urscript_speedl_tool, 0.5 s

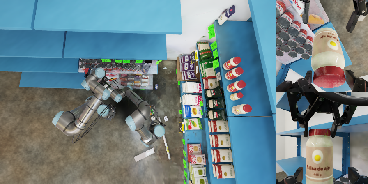R -343 1381 423, -74 0 68, 68 0 74, 88. L -400 1304 458, -54 78 30, -50 -1 -87, 69. Camera 1656, 5 98 20, 100 -5 0

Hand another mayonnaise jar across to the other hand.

speedl(in_tool([-0.002, 0.000, 0.000, 0.00, 0.00, 0.00]), a=5) # right
rq_move(0) # right
speedl(in_tool([-0.149, 0.106, 0.107, -0.17, 0.14, -0.25]), a=5) # left
rq_move(169) # left
